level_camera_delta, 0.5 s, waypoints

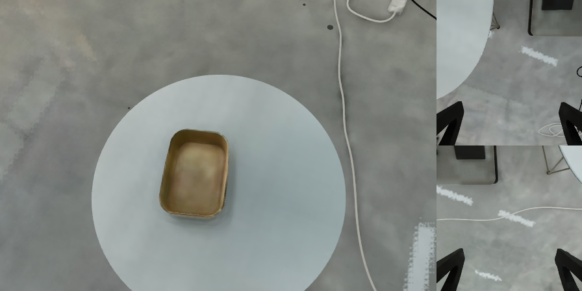R 219 570 -94, 0 100 -3, 0 3 100, 89. L -140 564 -92, 0 100 1, 1 1 -100, 89. Base. Camera 709, -2 93 36, 100 3 0

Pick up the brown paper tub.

R500500500500500500501 B523508500
